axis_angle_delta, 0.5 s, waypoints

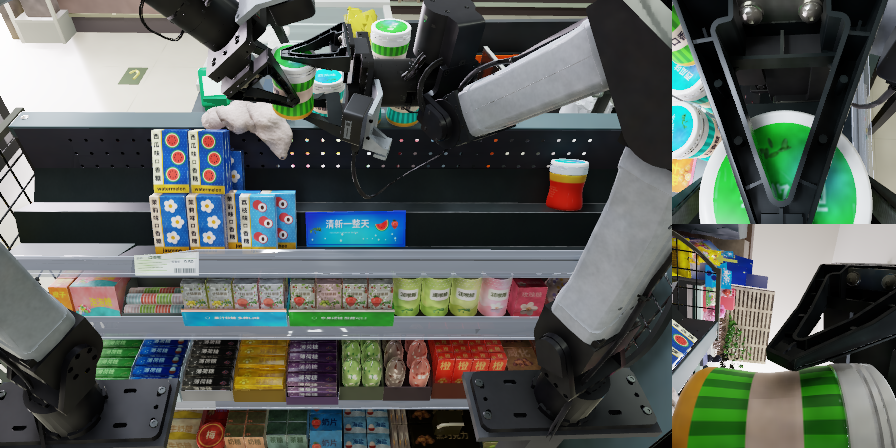R 280 29 272, -7 100 4, -17 -5 98, 73. L 280 36 283, 21 -67 -71, -97 -6 -22, 71. Camera -244 -3 551, 71 -3 -70, -3 -100 1

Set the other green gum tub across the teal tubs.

right position: 0.0 0.0 0.0; gripper: 6.2
left position: 0.1 -0.5 -1.2; rotation: 0.23 0.94 0.25 1.4; gripper: 7.2
